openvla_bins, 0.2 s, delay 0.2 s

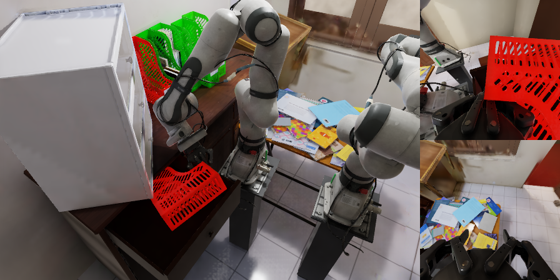R 775 -229 1127, 24 33 91, 88 33 -35, 89. L 0 135 1114, 57 82 1, -78 55 -32, 4. Camera 1047, -4 -71 -70

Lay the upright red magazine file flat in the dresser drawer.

128 128 128 128 128 128 255 119 138 134 137 113 135 0
